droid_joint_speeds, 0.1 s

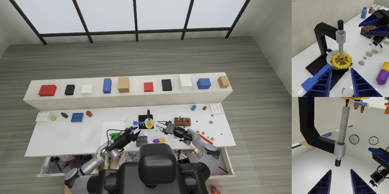R joints -34 -50 64 -65 -16 -61 113, 404 -95 173, 43 90 2, -89 43 -17, 33. L joints -5 57 -32 -130 34 21 82, 361 65 189, 61 -70 -37, -76 -65 0, 35. Camera 31 19 1317, 49 -2 -87, -5 -100 0

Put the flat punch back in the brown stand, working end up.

[0.02, 0.05, -0.02, -0.03, -0.05, 0.04, 0.01, 0.67, 0.00, 0.00, 0.00, 0.00, 0.00, 0.00, 0.00, 0.67]
